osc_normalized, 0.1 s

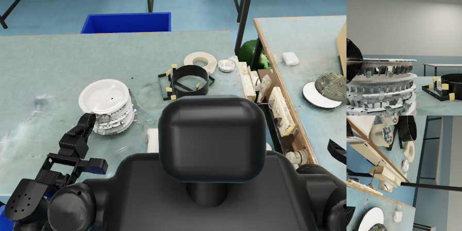R 268 -433 144, 88 38 -28, 40 -91 4, 94. L 357 345 133, 98 -21 0, 0 0 -100, 4. Camera -155 44 769, 63 3 -78, 0 -100 -3

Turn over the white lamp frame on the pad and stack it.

[0.000, 0.000, 0.000, 0.000, 0.000, 0.000, -1.00, 0.001, -0.002, -0.008, 0.000, 0.000, 0.000, 1.00]
